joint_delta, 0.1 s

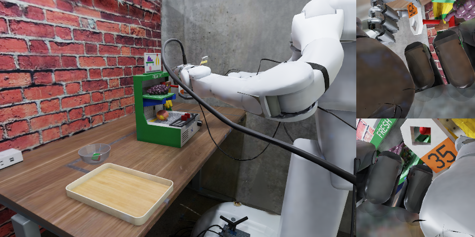R joints -50 -60 -34 -126 -153 5 -10, 560 -66 228, 100 6 -1, 6 -100 -1, 45, tips -23 -129 249, -21 -186 251, -3 -137 150, 18 -140 143, 34 -152 127. L joints 62 63 9 -125 17 -15 7, 458 53 291, 15 -70 -70, 86 -25 44, 76, tips -55 123 240, -57 212 239, -19 146 142, 0 150 131, 19 159 122. Camera 42 970 418, 45 -85 -28, -88 -47 0

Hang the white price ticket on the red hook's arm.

R510510495514497499493455t500500500r500500500l500500500 L500500500500500500500502t500500500i500500500r500500500
